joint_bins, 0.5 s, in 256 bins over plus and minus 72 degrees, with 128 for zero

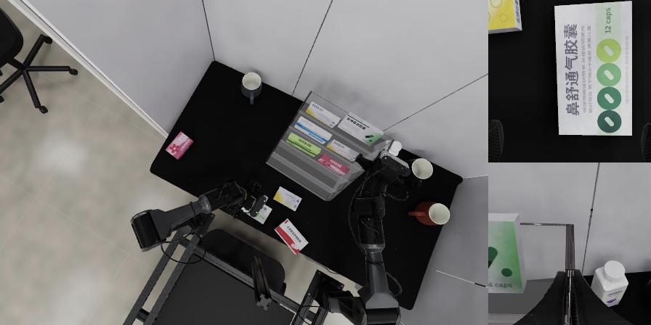R joints 29 97 -93 -51 43 59, 477 -159 313, 90 -8 -42, -9 -100 0, 2. L joints -37 71 -42 -9 54 67, 169 148 87, 7 -25 -97, -99 12 -10, 94. Camera 136 145 1065, 15 8 -98, 47 -88 0

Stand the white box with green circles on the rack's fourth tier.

128 128 128 128 128 128 0 128 130 132 127 124 128 238
